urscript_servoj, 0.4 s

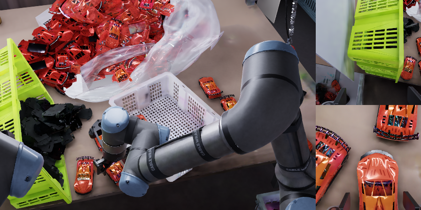R joints -38 -114 -112 -36 84 40, 485 54 27, 17 4 -98, 19 -98 -1, 77. L joints -44 -52 -111 -85 70 41, 373 363 425, 49 0 -87, 1 -100 0, 87. Camera -219 214 1095, 62 -29 -73, -42 -91 0
servoj([-0.6556, -1.9877, -1.9567, -0.6317, 1.4587, 0.7062]) # right
rq_move(30) # right
servoj([-0.7678, -0.9156, -1.9330, -1.4856, 1.2147, 0.7203]) # left
rq_move(1) # left

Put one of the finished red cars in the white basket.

servoj([-0.6562, -1.9924, -1.9589, -0.6286, 1.4566, 0.7076]) # right
rq_move(29) # right
